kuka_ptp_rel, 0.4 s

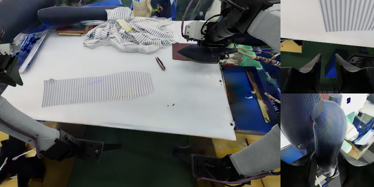R joints 11 111 101 -43 6 -82, 509 -255 182, 61 1 -79, 79 1 61, 36. L joints 48 121 121 -90 0 36, 233 588 153, -1 -1 -100, 21 -98 1, 27. Camera 52 -1 548, 41 10 -91, 12 -99 -5

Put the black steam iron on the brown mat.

R: PTP_REL {A1 -1.56, A2 13.41, A3 20.84, A4 -7.74, A5 -1.06, A6 -1.24}
R: GRIP(0.0)
L: GRIP(27.6)
